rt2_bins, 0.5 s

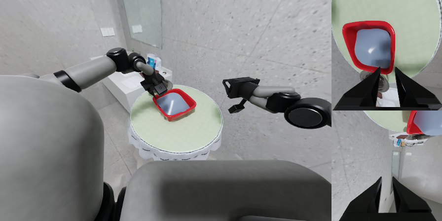R 461 -219 258, 96 19 -19, -19 98 -1, 26. L 492 100 167, 11 -22 -97, -48 84 -25, 35. Base. Camera 65 60 482, 70 -1 -71, -1 -100 0

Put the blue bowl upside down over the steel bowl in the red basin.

0 128 128 128 128 128 128 179 118 143 154 133 129 127 153 128 128 128
